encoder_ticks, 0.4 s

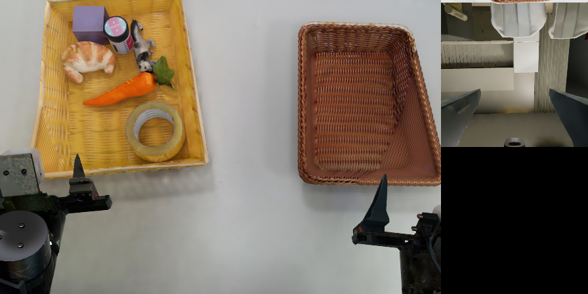R joints -12 4 -5 -2 -1 1, 242 -289 285, 97 -14 -19, 15 99 1, 84. L joints -25 61 12 19 -20 -14, 298 198 266, 86 2 -50, -5 100 -3, 59. Camera 148 -24 897, 25 -1 -97, -4 -100 0
1914,2088,1994,2026,2035,2055,84,1767,2746,2187,2259,1819,1888,59

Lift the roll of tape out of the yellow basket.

1914,2088,1994,2026,2035,2055,84,1751,3011,2340,2224,1810,1786,48
